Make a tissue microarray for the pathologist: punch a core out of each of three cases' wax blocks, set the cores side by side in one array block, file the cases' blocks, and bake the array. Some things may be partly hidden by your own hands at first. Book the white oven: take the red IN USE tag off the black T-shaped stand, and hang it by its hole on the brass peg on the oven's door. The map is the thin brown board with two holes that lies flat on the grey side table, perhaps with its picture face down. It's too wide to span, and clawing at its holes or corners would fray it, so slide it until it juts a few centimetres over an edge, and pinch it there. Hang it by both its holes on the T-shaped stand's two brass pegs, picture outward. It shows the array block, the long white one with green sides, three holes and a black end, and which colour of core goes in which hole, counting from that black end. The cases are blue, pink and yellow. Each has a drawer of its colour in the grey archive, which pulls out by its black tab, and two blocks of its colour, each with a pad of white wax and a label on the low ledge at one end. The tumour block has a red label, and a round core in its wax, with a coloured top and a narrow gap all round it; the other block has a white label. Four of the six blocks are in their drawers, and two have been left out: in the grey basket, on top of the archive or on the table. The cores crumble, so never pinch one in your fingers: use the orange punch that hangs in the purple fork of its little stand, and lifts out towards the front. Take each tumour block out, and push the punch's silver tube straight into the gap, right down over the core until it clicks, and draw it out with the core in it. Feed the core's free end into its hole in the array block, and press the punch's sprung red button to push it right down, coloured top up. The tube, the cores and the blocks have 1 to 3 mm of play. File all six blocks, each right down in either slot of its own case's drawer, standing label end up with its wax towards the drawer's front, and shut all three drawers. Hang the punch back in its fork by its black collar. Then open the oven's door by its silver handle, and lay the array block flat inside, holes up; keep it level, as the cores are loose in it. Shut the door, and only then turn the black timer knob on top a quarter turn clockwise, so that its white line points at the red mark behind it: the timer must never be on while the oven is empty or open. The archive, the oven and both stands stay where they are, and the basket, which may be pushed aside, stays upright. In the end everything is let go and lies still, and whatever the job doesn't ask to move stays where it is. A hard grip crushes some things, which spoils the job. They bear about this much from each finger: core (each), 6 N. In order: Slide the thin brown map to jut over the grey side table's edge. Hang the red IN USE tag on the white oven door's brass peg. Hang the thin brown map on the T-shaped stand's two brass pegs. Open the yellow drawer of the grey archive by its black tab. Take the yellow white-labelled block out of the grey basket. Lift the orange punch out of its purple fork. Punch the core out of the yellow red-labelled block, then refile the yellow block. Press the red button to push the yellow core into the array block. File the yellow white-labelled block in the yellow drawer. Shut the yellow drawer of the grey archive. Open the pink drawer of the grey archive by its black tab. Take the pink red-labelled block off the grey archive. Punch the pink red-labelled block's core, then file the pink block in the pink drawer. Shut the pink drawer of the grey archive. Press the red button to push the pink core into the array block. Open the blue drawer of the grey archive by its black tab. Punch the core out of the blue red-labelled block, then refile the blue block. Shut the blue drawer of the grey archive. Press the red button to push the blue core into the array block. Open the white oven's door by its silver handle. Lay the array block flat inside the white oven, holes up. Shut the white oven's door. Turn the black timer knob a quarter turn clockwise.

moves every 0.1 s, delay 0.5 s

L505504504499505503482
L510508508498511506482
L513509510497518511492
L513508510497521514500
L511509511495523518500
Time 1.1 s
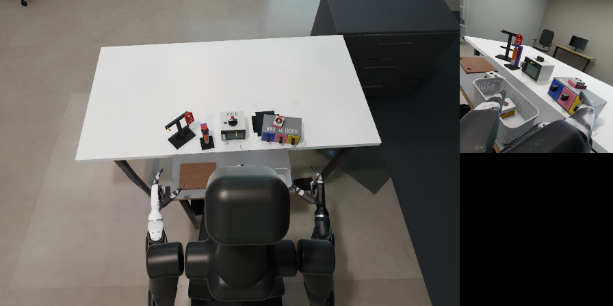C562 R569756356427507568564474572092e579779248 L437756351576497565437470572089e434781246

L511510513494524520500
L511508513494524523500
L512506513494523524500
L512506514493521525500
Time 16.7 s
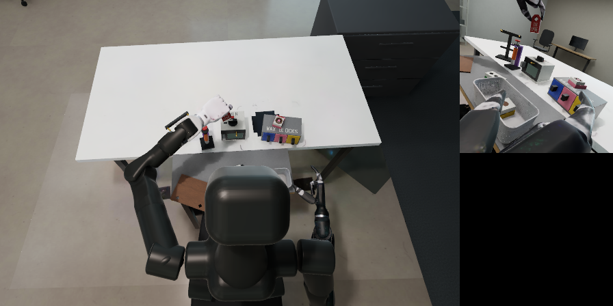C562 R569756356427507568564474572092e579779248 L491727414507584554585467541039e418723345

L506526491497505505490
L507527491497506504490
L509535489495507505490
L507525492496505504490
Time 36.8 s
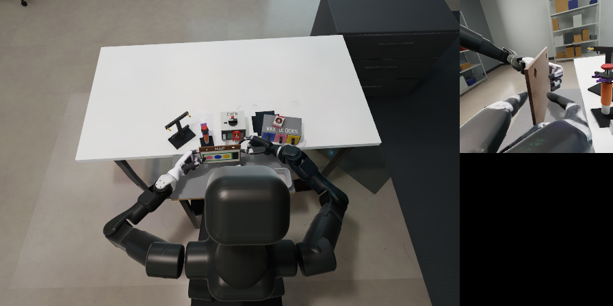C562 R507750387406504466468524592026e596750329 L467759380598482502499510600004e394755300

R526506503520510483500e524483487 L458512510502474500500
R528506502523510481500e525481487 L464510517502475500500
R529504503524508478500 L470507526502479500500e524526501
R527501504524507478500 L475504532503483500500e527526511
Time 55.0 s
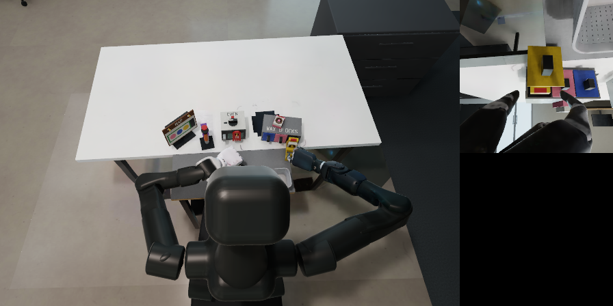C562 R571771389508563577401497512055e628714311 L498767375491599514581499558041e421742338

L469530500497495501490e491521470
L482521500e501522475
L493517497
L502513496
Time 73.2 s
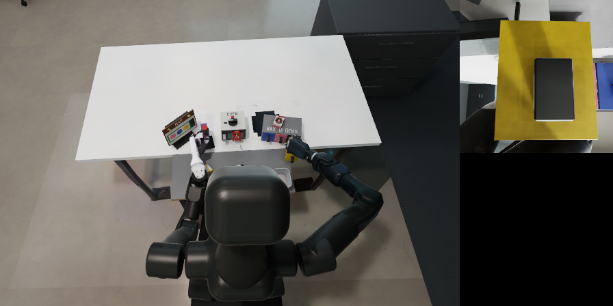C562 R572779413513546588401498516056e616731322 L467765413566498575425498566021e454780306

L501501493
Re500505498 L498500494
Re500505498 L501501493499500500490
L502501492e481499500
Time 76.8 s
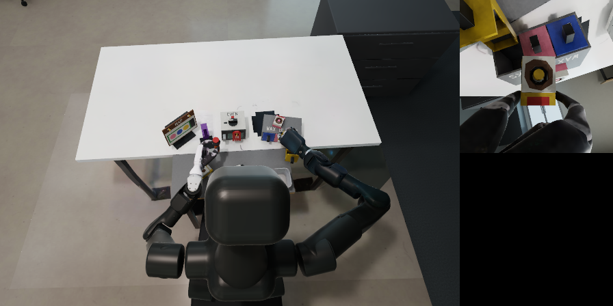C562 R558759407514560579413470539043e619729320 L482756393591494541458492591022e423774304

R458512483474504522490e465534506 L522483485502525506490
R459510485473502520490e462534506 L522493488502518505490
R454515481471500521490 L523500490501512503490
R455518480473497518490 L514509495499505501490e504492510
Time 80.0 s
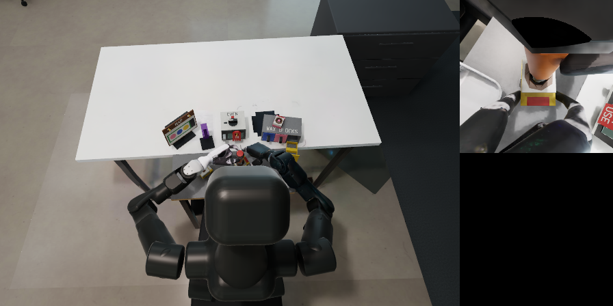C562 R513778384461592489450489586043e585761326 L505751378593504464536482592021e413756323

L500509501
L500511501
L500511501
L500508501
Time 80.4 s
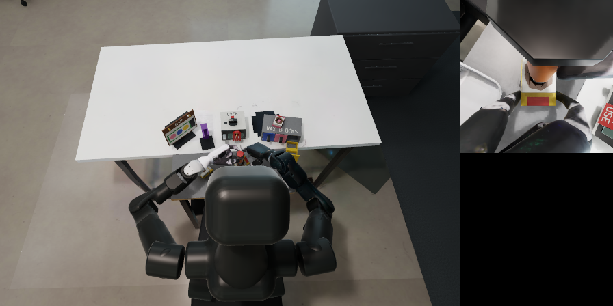C562 R513778384461592489450489586043e585761326 L505753378593504464536482592021e414757323

L500506501
L500500500500500500490
hold
hold
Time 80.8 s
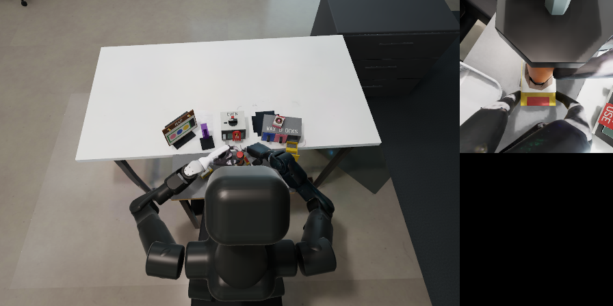C562 R514778384461592489450489586043e585761326 L505754378593504464536481591021e414757323

hold
L500494500
L499485501
L499481499
L499480498
L499479498
L499480498
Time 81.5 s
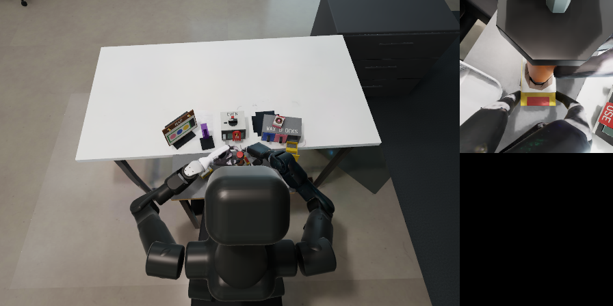C562 R514778384461592489450489586043e585761326 L506755378593503464536481591021e415757323

L493479504
L487478510
L489484510
L495491505
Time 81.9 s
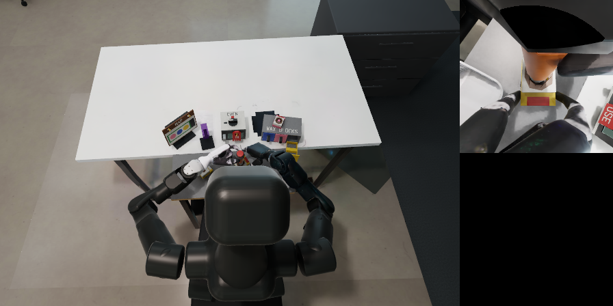C562 R514778384461592489449489586043e585761326 L506750377593503463537483592021e413756323

L500497501
L500498500
hold
L500498500
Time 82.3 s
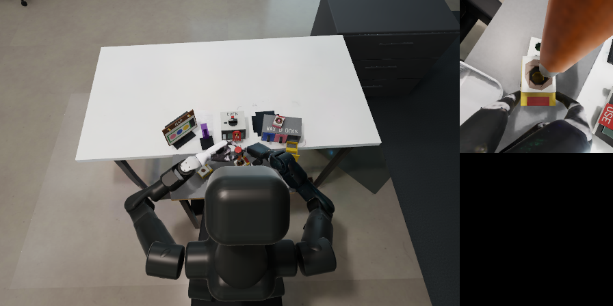C562 R514778384461592489449489586043e585761326 L503744378593502464536482592021e411753325

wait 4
R509497510504503497490
R519495521509505495490
R525491524516507493490 L503510500496504501490
R528490521520508490490e504508489 L505520500493509502490
R530489517524507487490e503513484 L506529503491513504490
R528492513525506486490 L508532503489515504490
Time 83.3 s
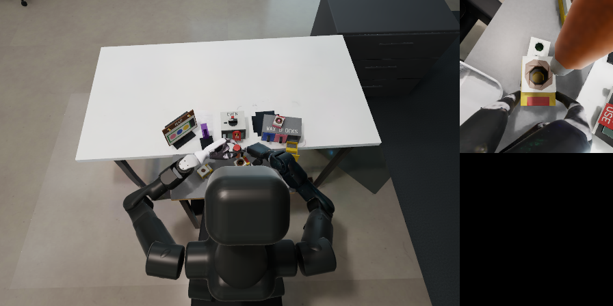C562 R514778385462592490450488586043e585761326 L502742379593503464536482591021e410751325

R525493509525503485490 L507533504492510503490
R527492508525501483490 L507534503496506502490
R533493509525499480490e516505480 L506523500498504501490
R534495508524498478490e518503480 L505510498
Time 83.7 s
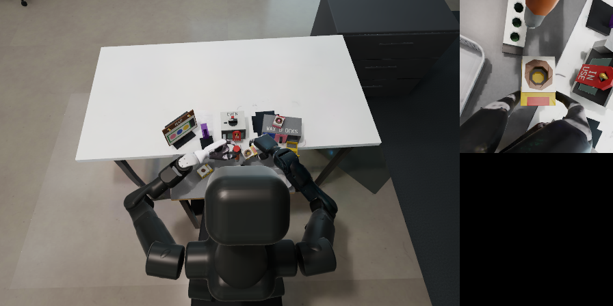C562 R524772396473595518457471586043e588761324 L502747379590503456544489589021e412751327

R534497506521496478490 L503501498
R535497505520493476490 L502500498
R539496506518491474490 L503500498
R542496506517490473490 L503500498
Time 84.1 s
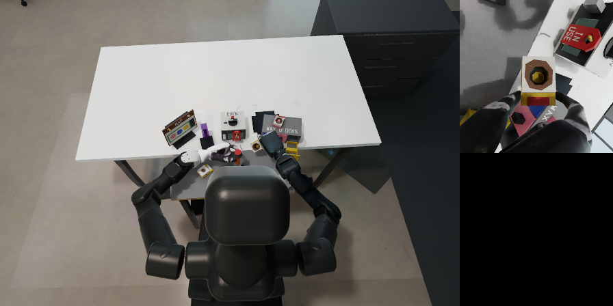C562 R534765402494584554452450572043e592763319 L504760381583501445555500583021e417751330

R544496505515489472490 L502500499
R545495504512488472490
R544498501508489474490
R542497500507490476490
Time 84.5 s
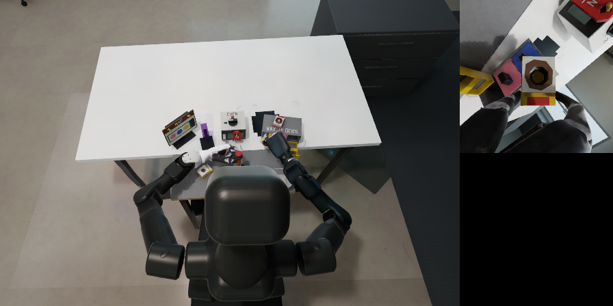C562 R544760405508560580431446548043e601760314 L504761381583501444556501583021e418752331

R539503495504494483490
R537509490501497489490
R524517496500499495490
R512523504
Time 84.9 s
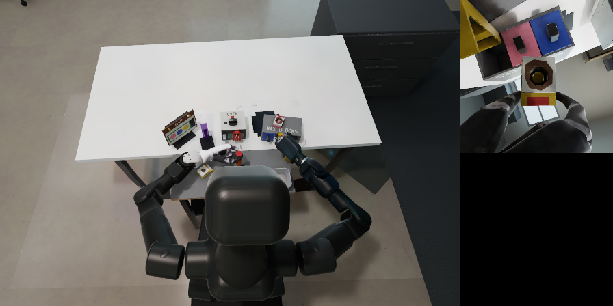C562 R557759406509538592409466523043e613750310 L505761381583501444556500583021e419752331

R503524509
R498522510
R498516510
R499512511
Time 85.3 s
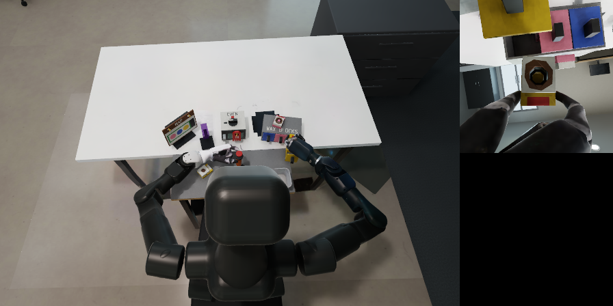C562 R569759405507530595402484512043e620742308 L505761381583501444556500583021e419752331

R499508510
R499508510
R498505506
R498502503
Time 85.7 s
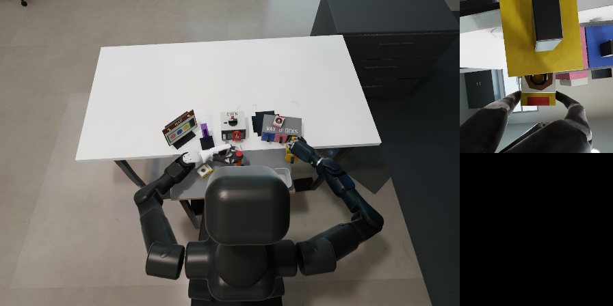C562 R572768408508531595402486513043e618745309 L505761380583501444556500583021e419752331

R498500501
hold
hold
hold
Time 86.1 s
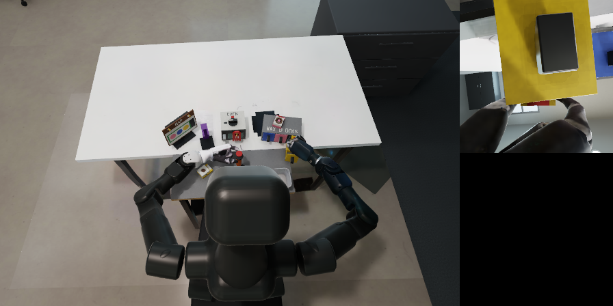C562 R572772411508532595402485513043e616747311 L505761380583501444556500583021e419752331

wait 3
R501503499
R501506498
R501509497
R500508498
R500509498
R500509498
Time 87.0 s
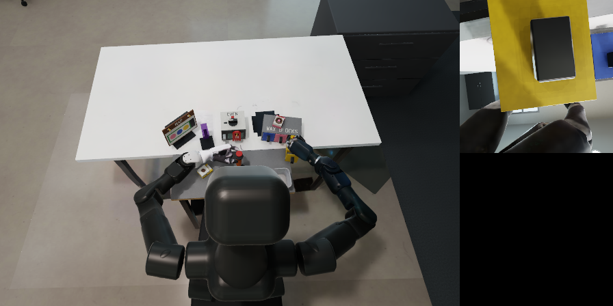C562 R572772412508531595402485513043e615747312 L505761380583501444556500583021e419752331

R500507498
R500505498
R501504498
R503503496
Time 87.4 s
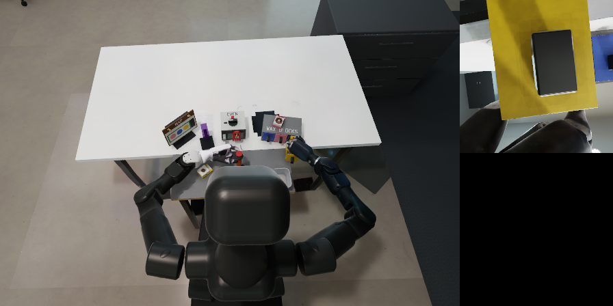C562 R572773412508530595402485513043e614748312 L505761380583501444556500583021e419752331

R505502494
R504502495
R505504494
R505504494
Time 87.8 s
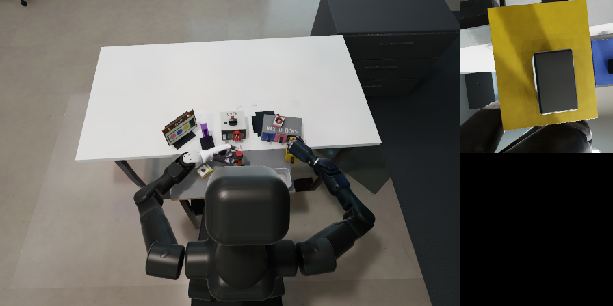C562 R572774412508530595402485513043e614749311 L505761380583501444556500583021e419752331

R504506496496501499490
R502506499494501498490
R501506502491500496490
R500507504489500495490
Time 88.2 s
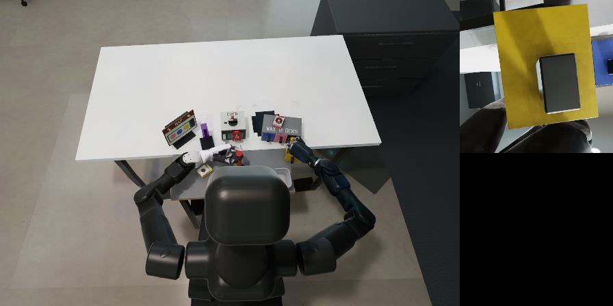C562 R572775411508530595402485513043e614749311 L505761380583501444556500583021e419752331

R500505503492500497490
R500505502493500497490
R499506503493501497490
R499507502493500498490
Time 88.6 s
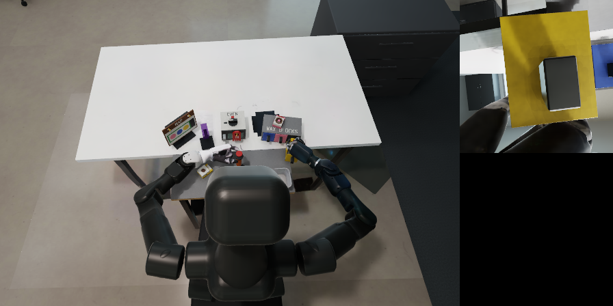C562 R572775410508533594402487513043e615748311 L505761380583501444556500583021e419752331

R498504502496500499490e501490508
R499506502496500499490e501490508
R500504501
R501502500
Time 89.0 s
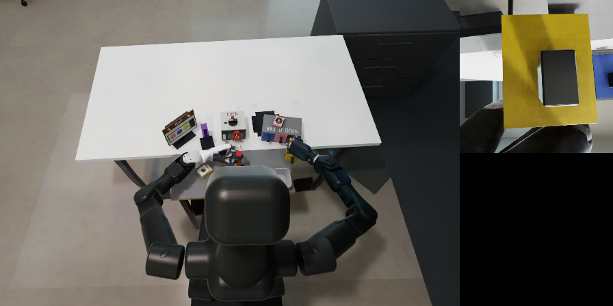C562 R572777411510542590401494514043e615745314 L505761380583501444556500583021e419752331

R501503499
R501504498
R501504498
R501504498
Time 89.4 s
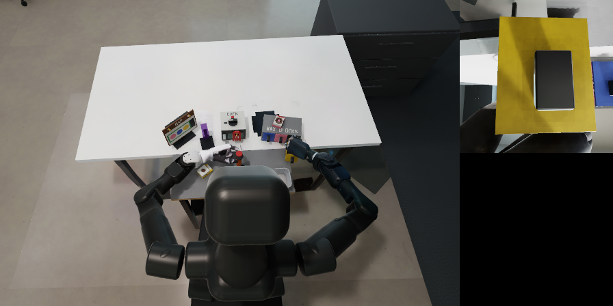C562 R571779412511546588401497514043e615742317 L505761380583501444556500583021e419752331

R501503498
R501503499
hold
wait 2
L500503500
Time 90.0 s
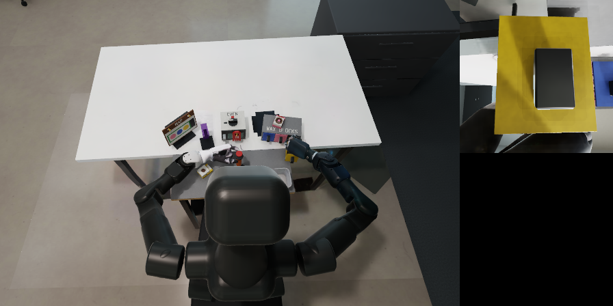C562 R571779413511547588401497514043e615741317 L505761380583501444556500583021e419752331

L500506500
L500506500
L500505500
L500505499
L501505500
L501505500
L500505501
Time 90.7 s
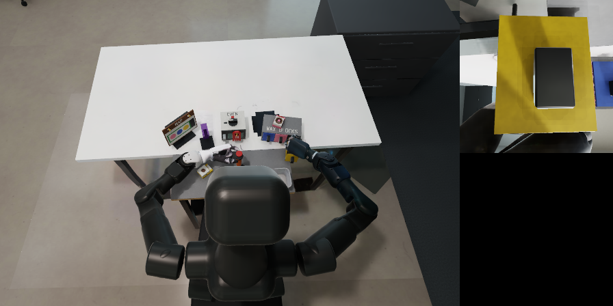C562 R571779413511547588401497514043e615741317 L505761381583501444556499583021e419752331

L500504500
L500506500
L500508499
L500508499
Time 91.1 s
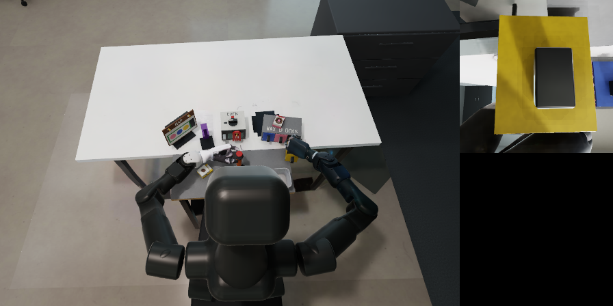C562 R571779413511547588401496514043e615741317 L505762381583501444556499583021e420753331

L500510499e504509494
L499513499e505510493
L500500500500500500490
L500500500
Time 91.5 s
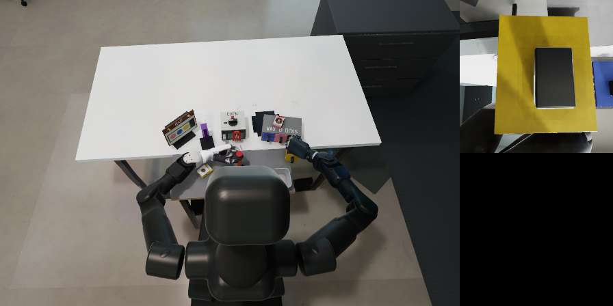C562 R571779413511547588401496514043e615741317 L505763382582501443557498582021e421753331

hold
L499503501
L499503500
L498498501499499500490
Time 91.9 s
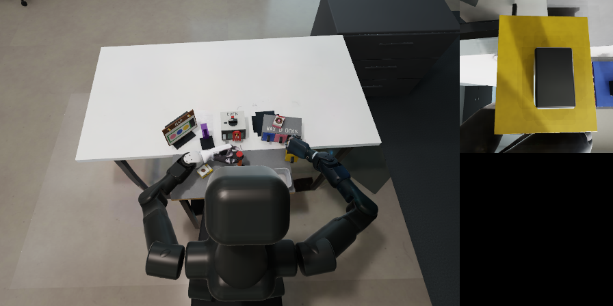C562 R571779413511547588401496514043e615741317 L505763382582501443557496582021e422755330

L498492503
L498491500498499500490
L496492497497498501490
L496493496497498501490
L496496498
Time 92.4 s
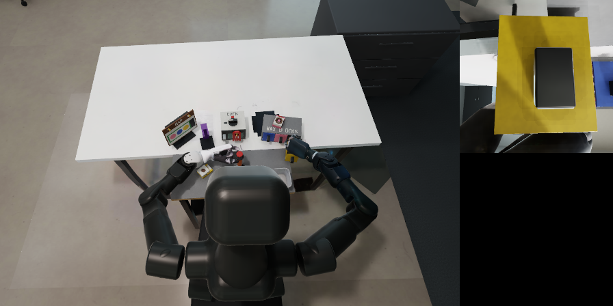C562 R571779413511547588401496514043e615741317 L505763381582501443557496582021e422755330

L497498500
L498499501
L498499501
L498499501
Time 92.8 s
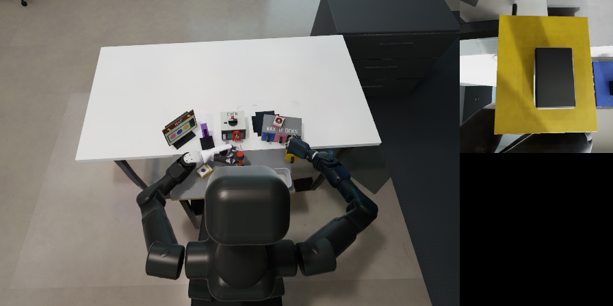C562 R571779413511547588401496514043e615741317 L505761380582501443557500582021e421754330

L499499501
hold
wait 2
L499502500501500500490
L500504500502501501490
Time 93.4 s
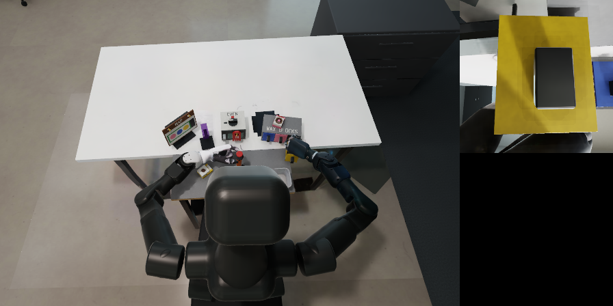C562 R571779413511547588401496514043e615741317 L505761380583501444556501583021e419754330

L500505500
L501505499
L502504499
L502504499
L502503499
L503504499
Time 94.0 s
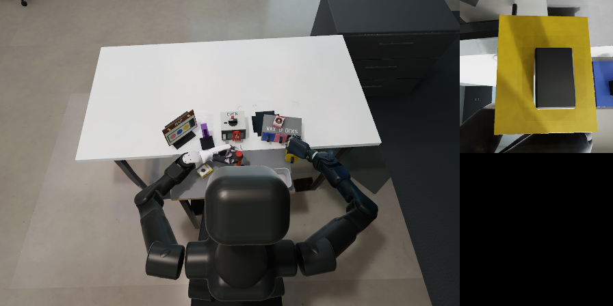C562 R571779413511547588401496514043e615741317 L504761380583501444556500583021e419754329

L503506498
L503508497
L502506497
L502508497
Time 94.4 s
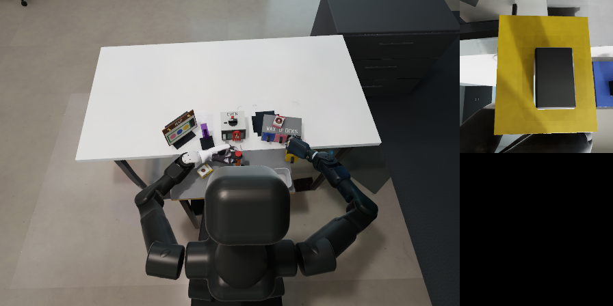C562 R571779413511547588401496514043e615741317 L504762381583502445555500583021e419754329

L502511498
L502511498
L500500500500500500490
L500500500
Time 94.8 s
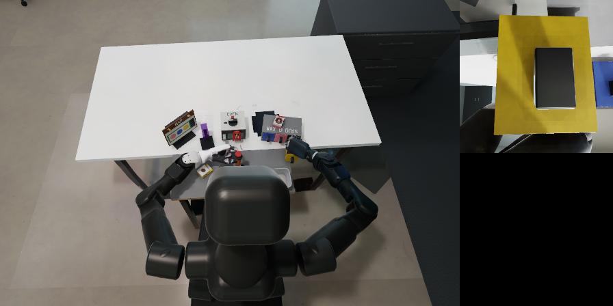C562 R571779413511547588401496514043e615741317 L504763381583502444556499583021e420754330

hold
L501503499
L501503499
L501496500
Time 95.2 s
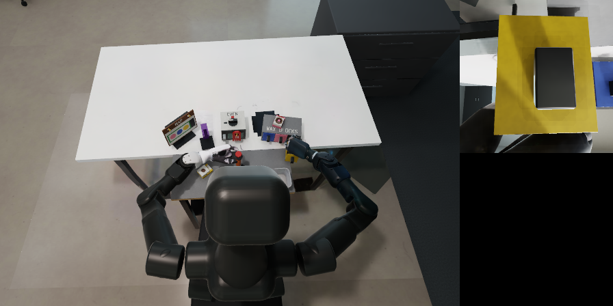C562 R571779413511547588401496514043e615741317 L504763381583501444556497583021e421755330

L500489502500500500490
L501488498499500500490
L501490494499501501490
L501493495
L500496499
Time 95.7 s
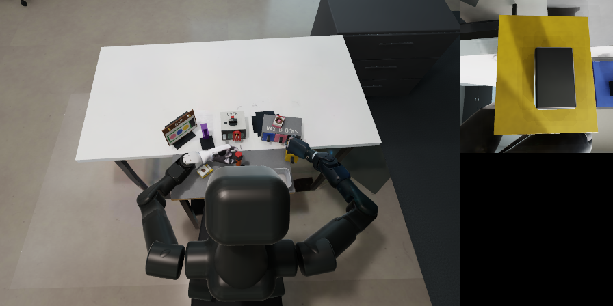C562 R571779413511547588401497514043e615741317 L504763381583501444556498583021e421755329

L500497502
L500497501
L500498501
hold
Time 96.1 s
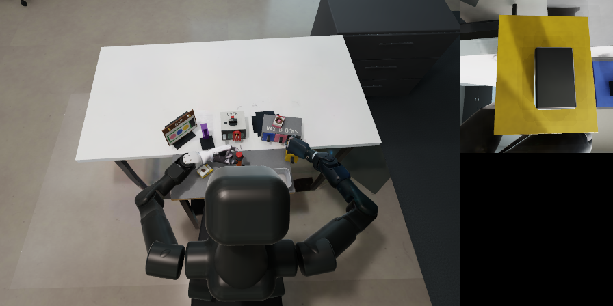C562 R571779413511547588401497514043e615741317 L505761380582500443557501582021e419754329

hold
hold
hold
hold
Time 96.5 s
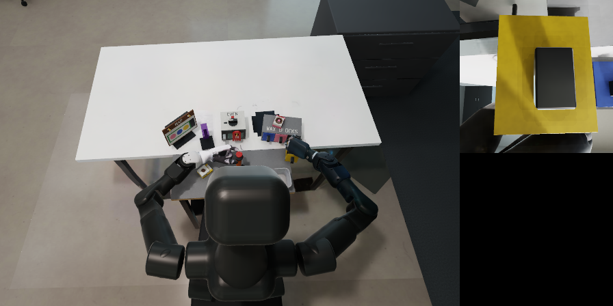C562 R571779413511547588401497514043e615741317 L504761379582501443557501582021e419754329

L501503500
L501506500
L501506500
L501505498
L502504497
L502504498
L502504499
L502504499
L502504498
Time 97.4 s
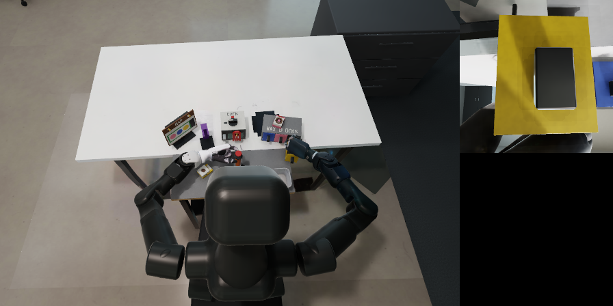C562 R571779413511547588401497514043e615741317 L504761381583501444556501583021e419754330

L502506497
L502508497
L502508497
L502508497
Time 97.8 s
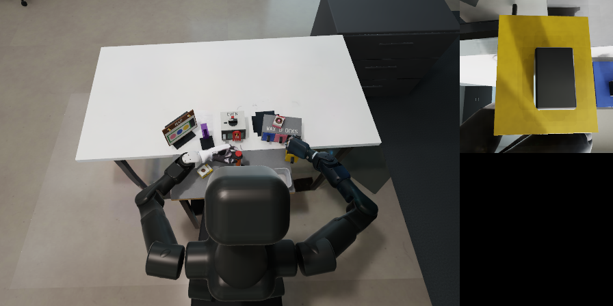C562 R571779413511547588401497514043e615741317 L504762381583501444556500583021e420754330

L502511497
L501511497
L500500500500500500490
hold
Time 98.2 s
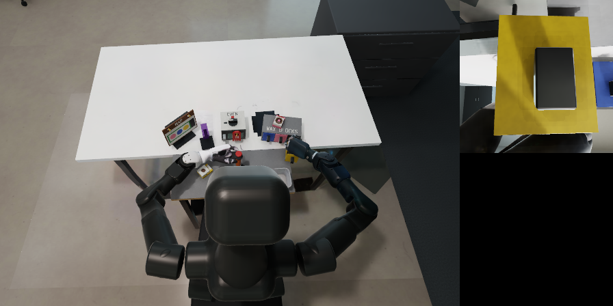C562 R571779413511547588401497514043e615741317 L504763381583501444556500583022e420754330

hold
L500502498
L501503498
L500496501
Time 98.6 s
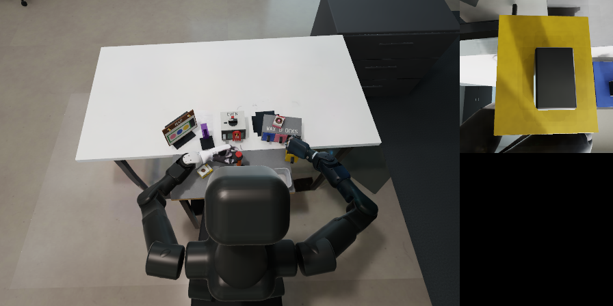C562 R571779413511547588401497514043e615741317 L504763381583501444556497583022e421755330

L499489502500500500490
L500488498
L500489494499500501490
L500492496
L499496499
